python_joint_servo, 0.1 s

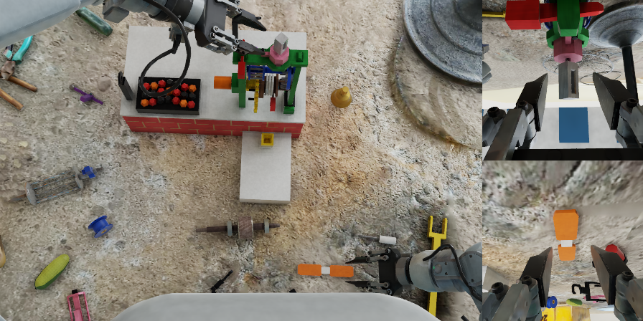R joints -87 49 18 84 165 -20 54, 171 -217 38, 3 66 -75, -100 4 -1, 37. L joints -39 -60 105 -76 101 9 -45, 525 -21 394, -6 -78 -62, 100 -7 -1, 42. Camera 104 12 1201, 26 0 -97, -1 -100 0
right.servo_j([-1.527, 0.862, 0.315, 1.461, 2.881, -0.343, 0.941])
right.gripper.move(0.037)
left.servo_j([-0.681, -1.042, 1.826, -1.326, 1.761, 0.165, -0.784])
left.gripper.move(0.042)

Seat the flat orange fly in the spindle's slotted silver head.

right.servo_j([-1.488, 0.894, 0.320, 1.367, 2.905, -0.418, 0.957])
right.gripper.move(0.036)
left.gripper.move(0.043)
